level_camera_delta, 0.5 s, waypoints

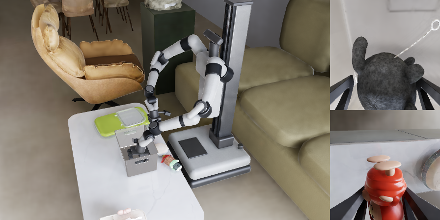R -62 1217 1563, 9 97 -21, 34 -23 -91, 42. L -165 1247 1284, -25 96 -8, 91 26 32, 80. Camera 1294, 0 56 83, 100 0 0

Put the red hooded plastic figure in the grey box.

R494423510501501501458 L497488500500501503509
